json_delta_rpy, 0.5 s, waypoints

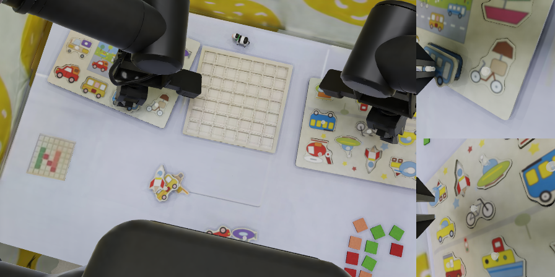R 374 -326 79, -16 -53 -83, 95 -30 1, 15. L 305 263 41, -22 39 -89, -96 -23 13, 6. Camera 149 20 821, 15 4 -99, 26 -97 0

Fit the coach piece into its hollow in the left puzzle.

{"right": {"grip": 0.16}, "left": {"position": {"x": -0.4, "y": 0.9, "z": -3.9}, "rotation": {"roll": 0.3, "pitch": -0.1, "yaw": 0.6}, "grip": 0.00}}
